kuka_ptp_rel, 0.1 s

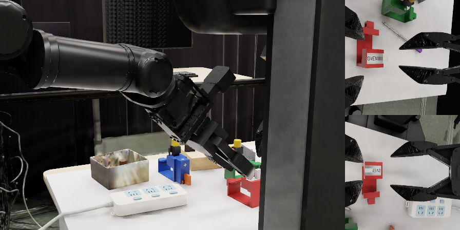R joints 6 -72 49 -127 1 18 36, 152 -163 108, -7 52 -85, 99 14 1, 29. L joints -7 38 -73 -117 7 35 -9, 139 -89 81, 9 -72 -69, -99 -14 1, 59. Camera -599 405 400, 89 -40 -21, -41 -91 0

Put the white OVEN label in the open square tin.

R: PTP_REL {A1 -0.02, A2 0.01, A3 -0.01, A4 -0.02, A5 0.03, A6 0.05, A7 0.00}
R: GRIP(28.3)
L: GRIP(59.6)
